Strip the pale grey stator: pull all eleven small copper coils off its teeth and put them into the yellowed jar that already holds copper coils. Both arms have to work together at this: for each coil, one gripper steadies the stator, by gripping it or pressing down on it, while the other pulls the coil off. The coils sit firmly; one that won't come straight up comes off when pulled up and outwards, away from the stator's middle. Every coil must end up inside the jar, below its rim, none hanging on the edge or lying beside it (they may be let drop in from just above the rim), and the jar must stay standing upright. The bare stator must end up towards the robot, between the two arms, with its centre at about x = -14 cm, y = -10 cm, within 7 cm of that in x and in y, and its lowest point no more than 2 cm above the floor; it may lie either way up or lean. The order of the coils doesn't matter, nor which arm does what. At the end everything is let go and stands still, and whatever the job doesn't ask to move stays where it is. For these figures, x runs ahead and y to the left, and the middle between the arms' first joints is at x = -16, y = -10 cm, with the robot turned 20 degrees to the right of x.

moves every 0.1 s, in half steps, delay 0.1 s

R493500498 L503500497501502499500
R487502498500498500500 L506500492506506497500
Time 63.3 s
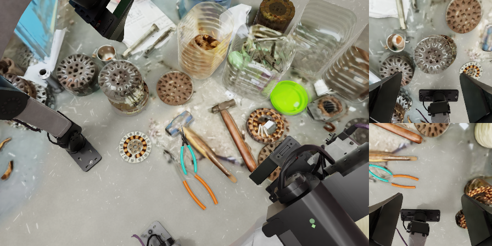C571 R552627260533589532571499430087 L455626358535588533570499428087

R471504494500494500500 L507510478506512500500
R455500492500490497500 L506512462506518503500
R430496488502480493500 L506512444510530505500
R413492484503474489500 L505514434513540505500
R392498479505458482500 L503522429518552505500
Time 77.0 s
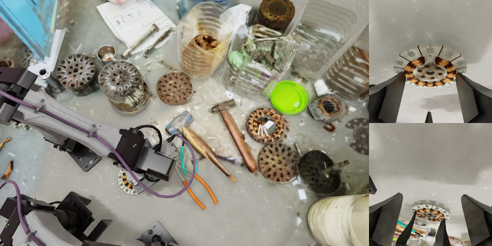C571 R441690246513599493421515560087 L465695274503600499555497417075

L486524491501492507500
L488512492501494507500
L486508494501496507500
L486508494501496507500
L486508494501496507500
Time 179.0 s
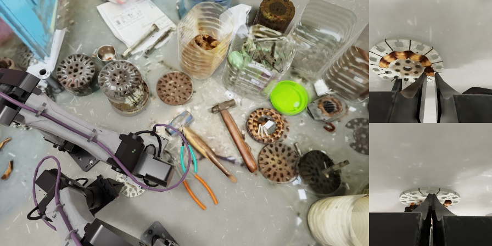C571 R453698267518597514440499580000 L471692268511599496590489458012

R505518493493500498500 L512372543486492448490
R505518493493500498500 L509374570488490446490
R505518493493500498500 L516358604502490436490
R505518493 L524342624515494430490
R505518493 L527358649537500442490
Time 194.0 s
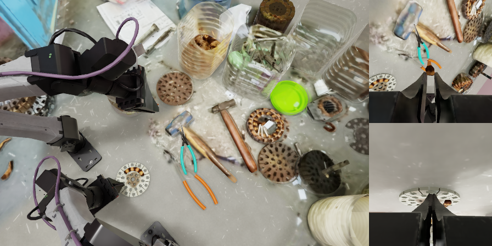C571 R453698267518597515440499580000 L485648320561576523580443481011

R505518493 L559400684604562514490
R505518493 L566406691603562518490
R505518493 L578418696595560522490
R505518493 L587426700588556523490
R505518493 L593438689574544516490
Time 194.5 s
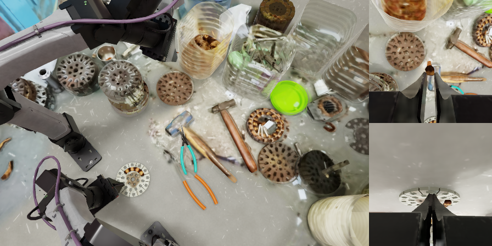C571 R453698267518597515440499580000 L499642355558573537571478434011

R505518493 L595446676563534510490
R505518493 L588454650547520501490
R505518493 L584456631537510493490
R505518493 L567456604529504487490
R505518493 L557454586525502486490
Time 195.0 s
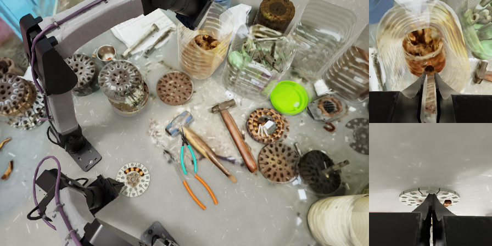C571 R453698267518597515440499580000 L517646380557570542562497421011

R505518493 L539450567522500485490
R505518493 L531444558521500484490
R505518493 L500458530512498495490
R505518493 L477468510503498503490
R505518493 L473468506
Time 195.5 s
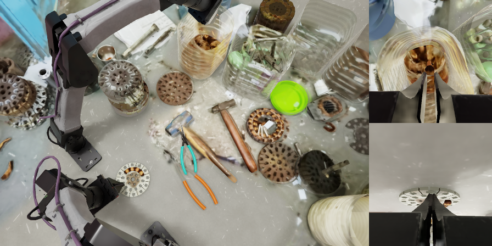C571 R453698267518597515440499580000 L522647384558569543561498421011

R505518493 L476468509
R505518493 L484462515507498496490
R505518493 L488458519509498495490
R505518493 L489456521510498493490
R505518493 L489456521510498493490
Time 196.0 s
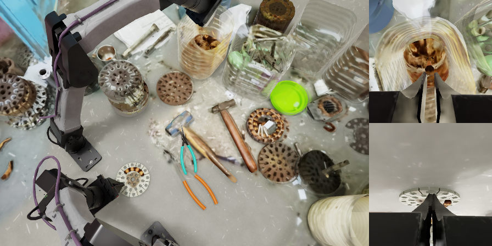C571 R453698267518597515440499580000 L520649383555572541561498421011

R505518493 L489456521510498493490
R505518493 L489456521510498493490
R505518493 L491456519510498493490
R505518493 L489456521510498493490
R505518493 L489456521510498493490
R505518493 L489456521510498493490
R505518493 L491456519510498493490
R505518493 L500500500500500500490
R505518493 L500500500
R505518493
R505518493 L497498503
R505518493 L495488507504498499490
R505518493 L491470517507498496490
R505518493 L489460521510498493490
R505518493 L491460517510498493490
R505518493 L491460517509498495490
R505518493 L491460517509498495490
R505518493 L492460515509498495490
R505518493 L492460515510498493490
R505518493 L494460517510498493490
R505518493 L494460517510498493490
R505518493 L492460515510498493490
R505518493 L492460515510498493490
R505518493 L494460517510498493490
R505518493 L492460515510498493490
R505518493 L494460517510498493490
R505518493 L494460517510498493490
R505518493 L494460517510498493490
R505518493 L500500500500500500490
R505518493
R505518493
R505518493
R505518493 L500500500500500500520
R505518493 L500500500500500500520
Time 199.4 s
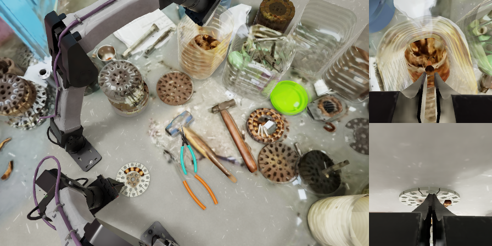C571 R453698267518597515440499580000 L520649383555573541561498421012

R505518493 L500500500500500500518
R505518493
R505518493
R505518493
R505518493
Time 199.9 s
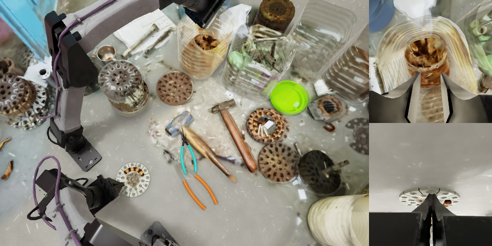C571 R453698267518597515440499580000 L520649383555573541561498421030

R505518493 L489482502504498499500
R505518493 L479464503509498495500
R505518493 L464462487506496497500
R505518493 L450454472504496496500
R505518493 L433438450502494493500
R505518493 L420434430499492490500
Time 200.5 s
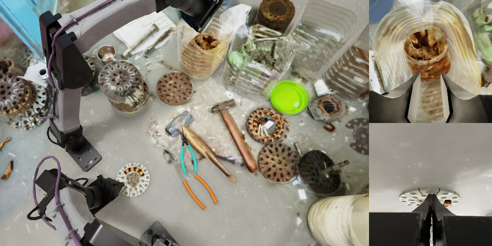C571 R453698267518597515440499580000 L514650379553575540561499421030

R505518493 L401440403492486488500
R505518493 L392452382485482489500
R505518493 L381468354475476485500
R505518493 L376482331470472482500
R505518493 L380500314463470477500
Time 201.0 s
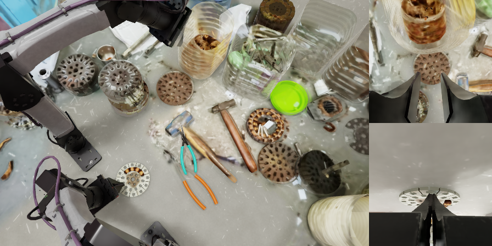C571 R453698267518597515440499580000 L491644356552577537569488429030

R505518493 L389508312460470471500
R505518493 L401526314458474468500
R505518493 L408542316455480468500
R505518493 L420562319453494475500
R505518493 L428572325451504479500
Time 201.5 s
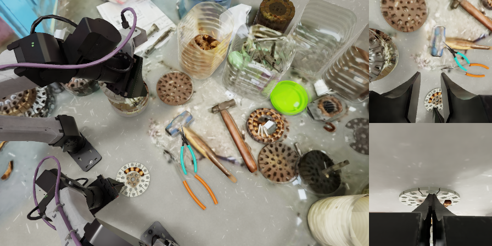C571 R453698267518597515440499580000 L470651318563574525570460441030

R505518493 L437598333455518501500
R505518493 L440618339458528519500
R505518493 L444622364471536545500
R505518493 L445622388484538560500
R505518493 L466592420498532561500
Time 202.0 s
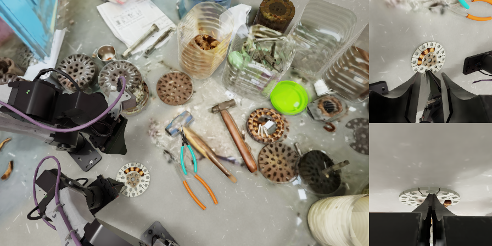C571 R453698267518597515440499580000 L458673287552585493561458433030

R505518493 L476576435504530558500
R505518493 L485558454507522550500
R505518493 L493544463505516541500
R505518493 L500526467503512530500
R505518493 L501522472502508526500
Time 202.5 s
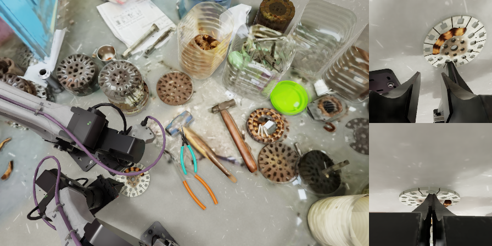C571 R453698267518597515440499580000 L453690279511599495560490421030

R505518493 L501514477499506517500
R505518493 L501508480498504513500
R505518493 L511500479494502500500
R505518493 L522494474491502490500
R505518493 L521490478489502488500
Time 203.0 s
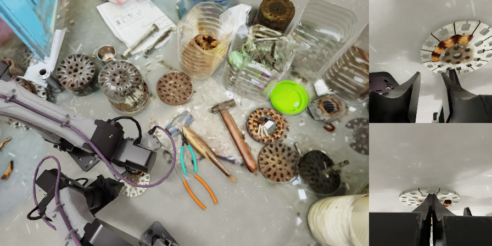C571 R453698267518597515440499580000 L454693277504600497559495419030

R505518493 L514490482490502492500
R505518493 L505490485492502497500
R505518493 L501490486493502498500
R505518493 L499490487494500500500
R505518493 L499490490
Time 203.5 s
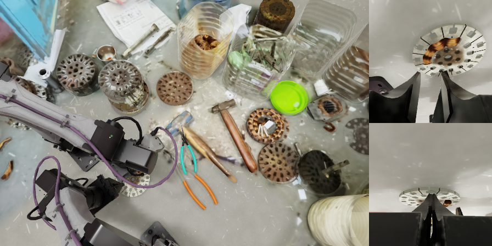C571 R453698267518597515440499580000 L456693276507600495558492419030

R505518493 L499490490
R505518493 L498490489
R505518493 L498490489
R505518493 L499490490
R505518493 L498490489
R505518493 L498490489
R505518493 L499490490
R505518493 L502492487496500501500
R505518493 L506494486498498504500
R505518493 L508496490498498504500
R505518493 L509496495500496506500
R505518493 L506496497
R505518493 L508496500501496504500
R505518493 L506502500503496506500
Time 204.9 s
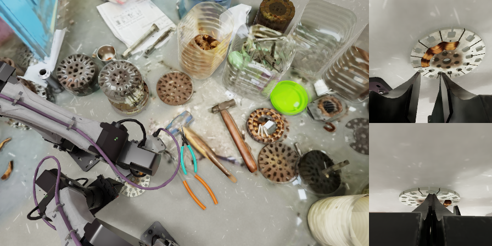C571 R453698267518597515440499580000 L457695276504600496559495419030

R505518493493500498500 L504506499502496509500
R505518493 L501510499502496511500
R505518493 L503510497502496511500
R505518493 L500502492500498508500
R505518493 L494496487495498507500
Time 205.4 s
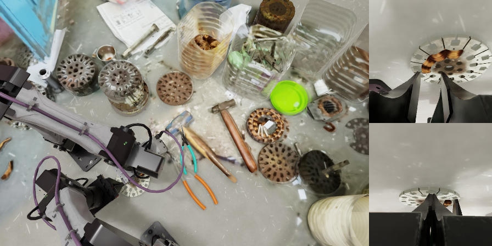C571 R453698267518597515440499580000 L457697276497600499559501419030

R505518493 L492496488497498506500
R505518493 L493496490497496506500
R505518493 L493496490497496506500
R505518493 L493496490497496506500
R505518493 L493496490497498506500
R505518493 L493496490497498506500
R505518493 L493496490497498506500
R505518493 L493496490497498506500
R505518493 L493496490497498506500
R505518493 L493496490497498506500
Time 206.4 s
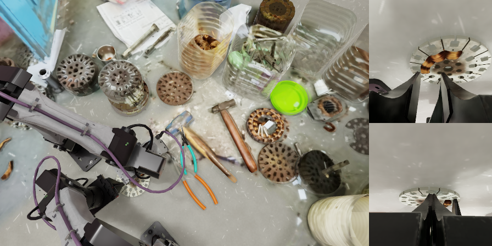C571 R453698267518597515440499580000 L457697276496600498560501420030

R505518493 L493496493
R505518493 L492496494
R505518493 L493496495
R505518493 L492496497
R505518493 L493496498
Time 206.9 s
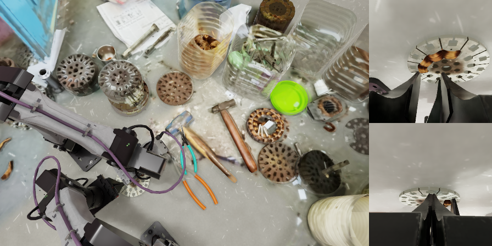C571 R453698267518597515440499580000 L457697275496600497561501421030

R505518493 L493496498
R505518493 L493496498
R505518493 L494496500
R505518493 L494496500
R505518493 L494496500
R505518493 L494496500
R505518493 L494496500
R505518493 L496496501
R505518493 L496496501
R505518493 L494496503
R505518493 L494496503
R505518493 L491486490494500500500
R505518493 L487476474489502497500
R505518493 L489474488492504494500
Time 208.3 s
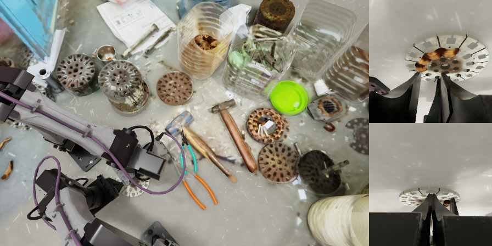C571 R453698267518597515440499580000 L457697274496600497561500421030

R505518493 L490472501493506490500
R505518493 L487482512499506496500
R505518493 L483496523504506499500
R505518493 L489504521507506505500
R505518493 L499506517507504505500
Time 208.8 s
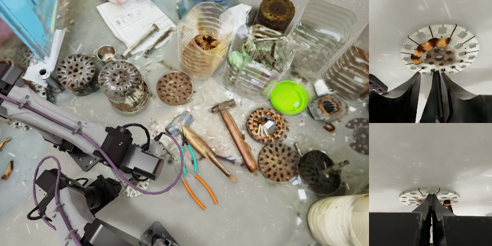C571 R453698267518597515440499580000 L457694273500600494559495420030

R505518493 L498510515507504507500
R505518493 L498512515508504509500
R505518493 L498510515507504507500
R505518493 L496510514507504507500
R505518493 L492506515505502506500
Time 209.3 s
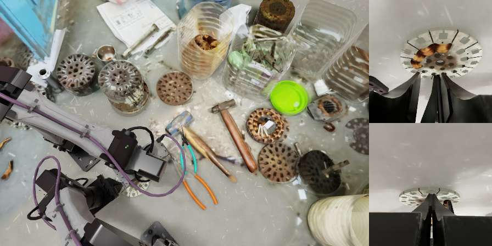C571 R453698267518597515440499580000 L457696273496600496559499419030

R505518493 L488504514503502506500
R505518493 L488502514
R505518493 L488502514
R505518493 L488502514
R505518493 L488502514
R505518493 L488502514
R505518493 L488502514
R505518493 L488502511
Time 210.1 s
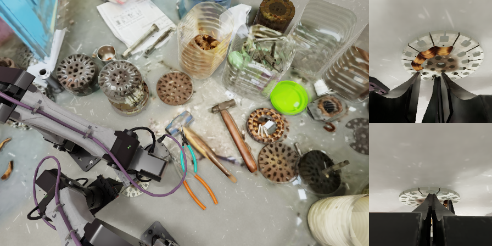C571 R453698267518597515440499580000 L457697274495600496558500419030

R505518493 L490502507
R505518493 L490502507
R505518493 L491502505
R505518493 L491502505
R505518493 L491502505
R505518493 L491502505
R505518493 L491502505
R505518493 L493502504
R505518493 L494500503
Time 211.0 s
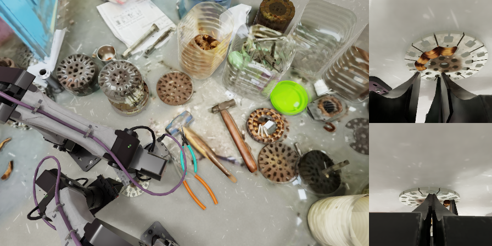C571 R453698267518597515440499580000 L457697274494600496558501419030

R505518493 L496500501
R505518493 L496500501
R505518493 L496500501
R505518493 L496500501
R505518493 L494500503
R505518493 L496500501
R505518493 L496500501
R505518493 L496500501
R505518493 L496500501
R505518493 L494488487497500503500
R505518493 L492476470490502507500
R505518493494500500500 L493472471491502505500
R505518493 L493468474491500505500
R505518493 L493472474491500505500
R505518493 L493476477491500505500
R505518493 L493478477493502504500
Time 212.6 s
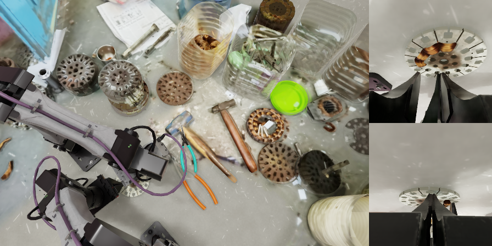C571 R453698267518597515440499580000 L456695274493600496558501419030

R505518493493500498500 L494480478491502502500
R505518493493500498500 L494480478491502502500
R505518493 L494480478491502502500
R505518493 L494480478491502502500
R505518493 L494482478491502502500
R505518493 L494482478491502502500
R505518493 L494484478493502504500
R505518493 L495486480493502504500
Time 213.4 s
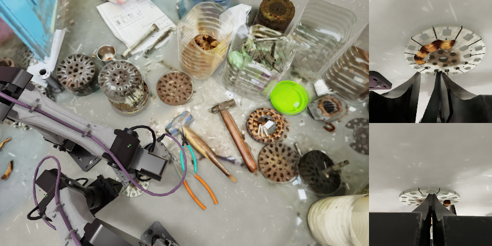C571 R453698267518597515440499580000 L456695273493600496558501419030

R505518493 L494486481493502504500
R505518493 L494488481493500504500
R505518493 L494488481493500504500
R505518493 L494488481493500504500
R505518493 L494488481493500504500
R505518493 L494488481493500504500
R505518493 L494490484494502503500
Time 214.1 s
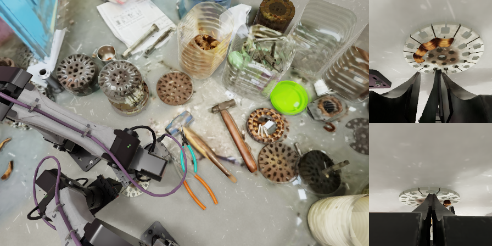C571 R453698267518597515440499580000 L457694273493600495558500419030

R505518493 L494494487494502503500
R505518493 L491496490496502504500
R505518493 L489498491
R505518493 L490498492496500504500
R505518493 L490498492
R505518493 L490498492496500504500
R505518493 L490498492496502504500
R505518493 L490498492
R505518493 L490498492
R505518493494500500500 L490498492
R505518493493500498500 L490498492
R505518493493500498500 L496498493494500497500
R505518493 L500498494495500491500
R505518493 L501502499495500488500
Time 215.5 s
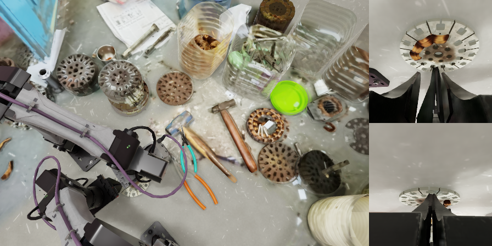C571 R453698267518597515440499580000 L457692271495600493558498419030

R505518493 L501508507498500489500
R505518493 L501514513501498489500
R505518493 L502514517502498487500
R505518493 L503516521503498489500
R505518493 L503516524506496489500
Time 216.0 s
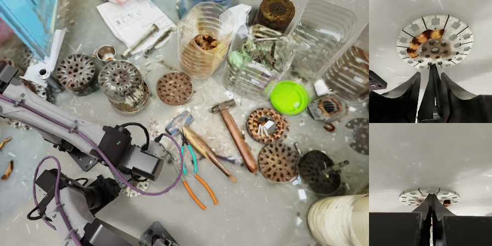C571 R453698267518597515440499580000 L457692271502599490557491419030

R505518493 L504518529508496488500
R505518493 L504518534509496489500
R505518493 L510524532512496495500
R505518493 L516530529514496504500
R505518493 L514536528517498509500
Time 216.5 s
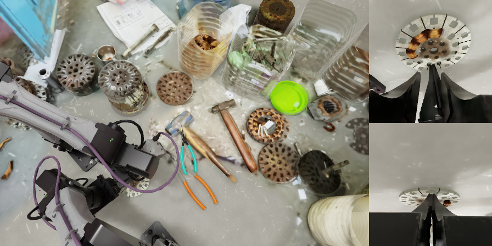C571 R453698267518597515440499580000 L457692271506599488557487419031

R505518493494500500500 L514542528516498512500
R505518493 L503534530517498509500
R505518493493500498500 L493522534515498508500
R505518493493500498500 L494518535517498504500
R505518493494500500500 L494518535517498504500
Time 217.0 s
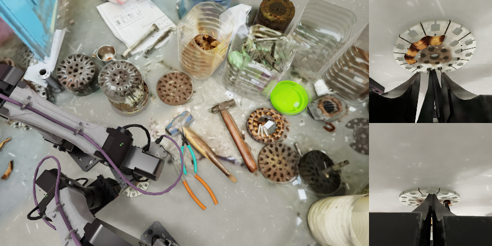C571 R453698267518597515440499580000 L457695271499599489558491419031

R505518493 L494518535517498504500
R505518493493500498500 L494518535517498504500
R505518493494500500500 L494518535517498504500
R505518493 L494518535517498504500
R505518493493500498500 L493518534515500505500
R505518493493500498500 L493516531515500505500
R505518493493500498500 L493514528514500504500
R503518492493500498500 L493510525513500502500
R503518492493500498500 L493510525513500502500
R505518493493500498500 L493510525513500502500
R505518493493500498500 L493510525513500502500
R503518492493500498500 L493510525513500502500
R505518490493500498500 L493510522513500502500
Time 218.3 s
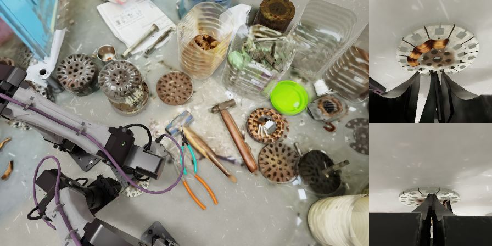C571 R453698267518597515440499580000 L457696272498600490559493419032

R505518490493500498500 L493508520513502502500
R506518489493500498500 L494508517510502502500
R506518489493500498500 L494508517510502502500
R506518489493500498500 L492506515510502502500
R506518489493500498500 L494506514510502502500
R506518489493500498500 L494506514508502503500
R506518489493500498500 L494506514507502502500
R506518489493500498500 L494506514507502502500
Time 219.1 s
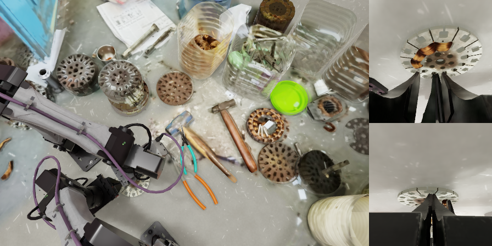C571 R453698267518597516440498580000 L457696273498600492559494419032

R506518489492500497500 L494506514507502502500
R506518489492500497500 L494506514507502502500
R508518488490500498500 L494506514507502502500
R506518489490500498500 L494506514507502502500
R508518488492500497500 L494504511507500502500
R506518486490500498500 L494504508506500503500
R506518486490502498500 L493502507
R508518485490502498500 L494502505
R508518485490502498500 L494502505
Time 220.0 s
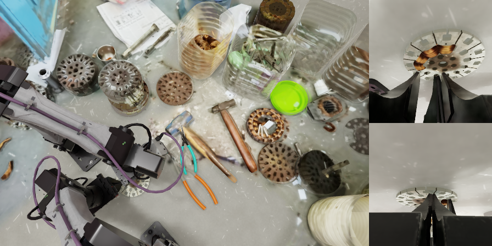C571 R452698268518597517440497580000 L457697274499600494558496419032

R508518485490502498500 L494502505
R508518485490502498500 L494502505
R508518485490502498500 L496502504
R508518485490502498500 L496502504
R508518485490502498500 L494502503
R508518485490502498500 L505496490
R508518485490502498500 L505494487494500497500
R508518485490502498500 L505494487494500497500
R509518483490502498500 L509490495495498491500
R508518485490502498500 L512480511497498481500
R508518485490502498500 L515476519500498476500
R508518485490502498500 L522476510497498476500
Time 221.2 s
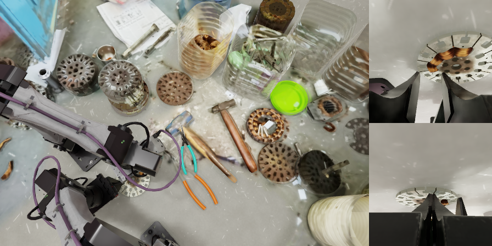C571 R452698268518597517440497580000 L451697280495600501558504419032

R509518483490502498500 L546478491491498473500
R508518485490502498500 L559480476487496471500
R508518485490502498500 L564482472486496470500
R508518485490502498500 L565480468483494469500
R508518485490502498500 L565480468483494469500
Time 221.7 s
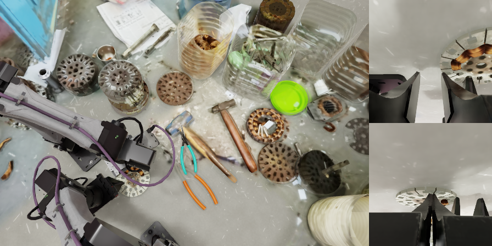C571 R452698268518597517440497580000 L449697283494600505557508418031

R508518485490502498500 L567480466483494469500
R508518485490502498500 L567480466483494469500
R508518485490502498500 L567480466483494469500
R509518483490502498500 L567480466483494469500
R508518485490502498500 L567480466483494469500
R509518483490502498500 L565482468483496469500
R508518485490502498500 L564484469484496471500
R509518483490502498500 L558488472487496477500
R508518485490502498500 L552490474487496480500
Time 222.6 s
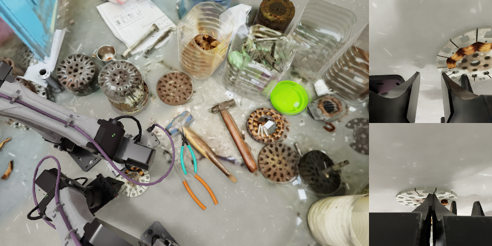C571 R452698268518597517440497580000 L450696282498600503557504418031

R508518485490502498500 L552490474488496481500
R508518485490502498500 L549492474488496481500
R509518483490502498500 L549492474488496481500
R508518485490502498500 L548492475488496481500
R508518485490502498500 L548492475488498481500
R509518483490502498500 L548492475488498481500
R508518485490502498500 L548492475488498481500
R508518485490502498500 L548492475488498481500
R508518485490502498500 L548492475488498481500
R509518483490502498500 L544494477490498483500
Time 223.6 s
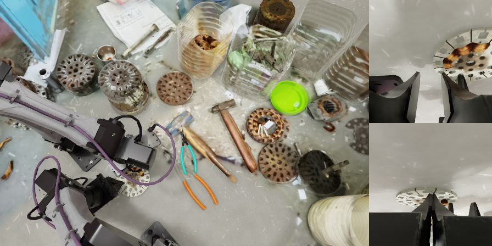C571 R452698268518597517440497580000 L453695281501600502558501418031

R508518485490502498500 L533496483491498487500
R508518485490502498500 L520498490495498491500
R508518485490502498500 L515498492497498494500
R509518483490502498500 L512498492
R508518485490502498500 L510498493
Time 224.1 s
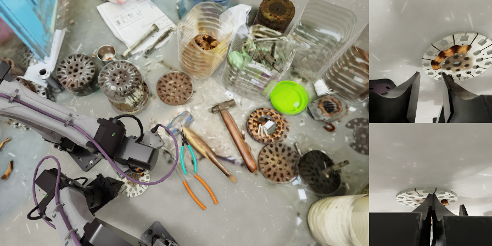C571 R452698268518597517440497580000 L456695280505600499559496419031

R509518483490502498500 L510500493
R508518485490502498500 L510500493
R508518485490502498500 L510500493
R508518485490502498500 L510500493
R508518485490502498500 L509500495
R508518485490502498500 L509500495
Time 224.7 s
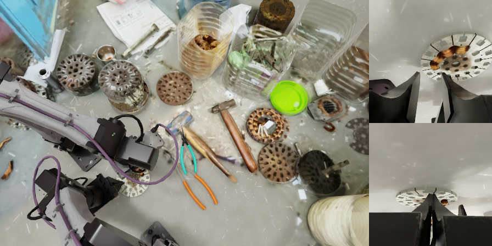C571 R452698268518597517440497580000 L456695280505600499559496419031

R508518485490502498500 L507500496
R508518485490502498500 L507500496
R509518483490502498500 L506500497
R509518483490502498500 L506500495
R508518485490502498500 L506500495
R508518485490502498500 L510502493500502500500
R508518485490502498500 L515504492500502503500
R508518485490502498500 L516508491501502504500
R508518485490502498500 L510512491501504507500
R509518483490502498500 L505516493502504509500
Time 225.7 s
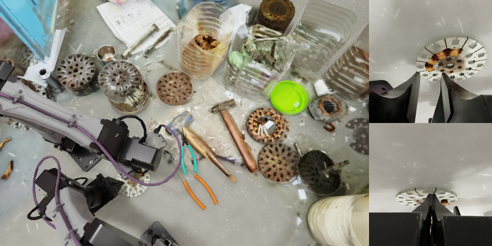C571 R452698268518597517440497580000 L458695279505600499559497420031

R508518485490502498500 L503516494502502509500
R508518485490502498500 L499518496504502510500
R508518485490502498500 L499520496502502511500
R509518483490502498500 L493516498502502509500
R508518485490502498500 L489512502501502507500
